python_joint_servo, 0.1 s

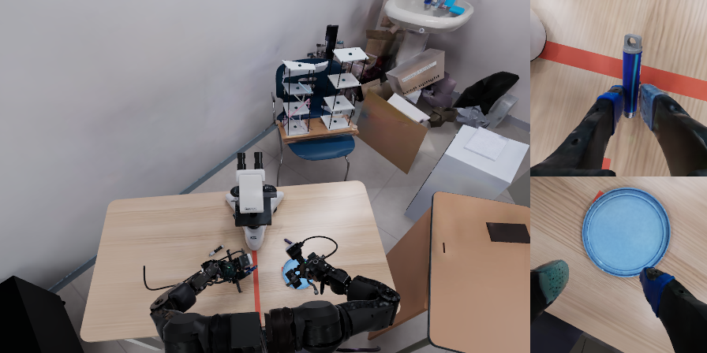R joints 28 64 -63 109 58 -13 -49, 241 -165 130, 29 18 -94, 54 -84 1, 59. L joints -32 -29 67 65 -23 -31 13, 284 21 48, 19 -62 -76, -97 -26 -3, 12. Camera -114 -37 1285, 56 -3 -83, -9 -100 -2
right.servo_j([0.480, 1.123, -1.092, 1.910, 1.020, -0.235, -0.848])
right.gripper.move(0.059)
left.servo_j([-0.561, -0.503, 1.175, 1.133, -0.406, -0.542, 0.233])
left.gripper.move(0.012)

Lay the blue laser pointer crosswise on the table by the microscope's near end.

right.servo_j([0.477, 1.126, -1.088, 1.912, 1.024, -0.229, -0.840])
right.gripper.move(0.060)
left.servo_j([-0.640, -0.423, 1.215, 1.102, -0.399, -0.580, 0.412])
left.gripper.move(0.000)
